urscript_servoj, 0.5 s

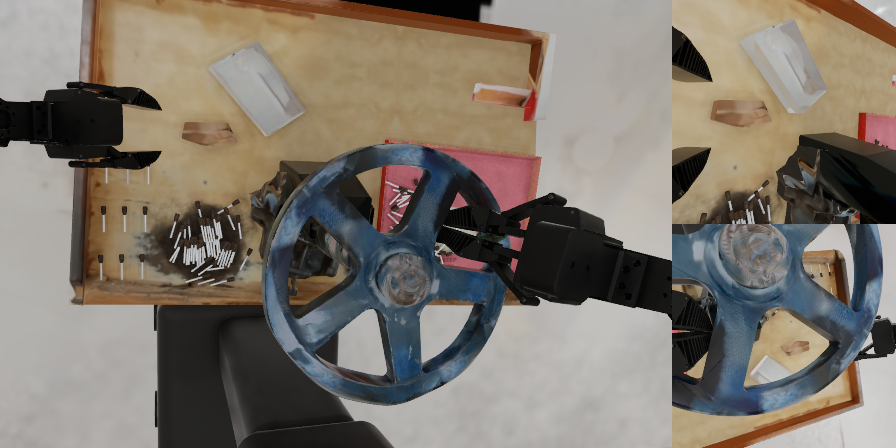R joints -147 -42 108 -109 -93 66 43, 390 -77 396, 8 41 -91, 98 -21 -1, 0. L joints -77 62 -92 -81 42 1 -62, 486 227 89, 0 -71 -71, -100 0 -1, 55. Camera 460 204 905, -12 -29 -95, 3 -96 29
servoj([-2.5680, -0.7357, 1.8927, -1.9059, -1.6316, 1.1526, 0.7528]) # right
rq_move(255) # right
servoj([-1.3401, 1.0798, -1.6015, -1.4199, 0.7246, 0.0097, -1.0876]) # left
rq_move(107) # left

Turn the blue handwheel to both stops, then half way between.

servoj([-2.5387, -0.6694, 1.8922, -1.8349, -1.6233, 1.1316, 0.7528]) # right
rq_move(105) # left
